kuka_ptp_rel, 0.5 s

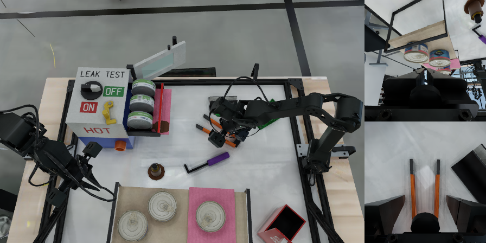R joints -20 98 50 -18 6 -167, 148 -124 39, 24 35 -91, 82 -57 0, 72. L joints -30 50 59 -54 0 -1, -130 244 267, -36 -60 -71, 87 -50 -2, 0. Camera -304 9 1034, 43 0 -90, -1 -100 -1

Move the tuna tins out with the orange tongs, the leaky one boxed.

R: PTP_REL {A1 0.16, A2 1.03, A3 -1.11, A4 2.10, A5 0.06, A6 0.15}
R: GRIP(72.4)
